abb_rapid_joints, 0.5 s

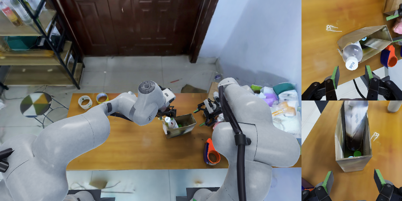R joints 20 22 -39 -124 50 100 -153, 460 -339 131, -19 70 -68, 97 26 0, 88. L joints -16 11 -30 -117 -11 140 -27, 425 -133 244, 2 -32 -95, -18 -93 31, 59. Camera 64 -24 1108, 48 -2 -88, -2 -100 2
T_ROB_R: MoveAbsJ [19.6,22.0,-39.0,-123.6,50.3,99.6,-153.1], vmax, fine, tool0;
T_ROB_R: g_MoveTo 87.6;
T_ROB_L: MoveAbsJ [-16.4,11.2,-29.8,-116.7,-10.8,140.0,-27.0], vmax, fine, tool0;
T_ROB_L: g_MoveTo 58.7;

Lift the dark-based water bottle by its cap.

T_ROB_R: MoveAbsJ [19.6,21.8,-39.0,-123.8,50.3,99.7,-153.1], vmax, fine, tool0;
T_ROB_L: MoveAbsJ [-17.1,14.5,-29.6,-117.2,-10.6,143.5,-26.4], vmax, fine, tool0;
T_ROB_L: g_MoveTo 58.4;
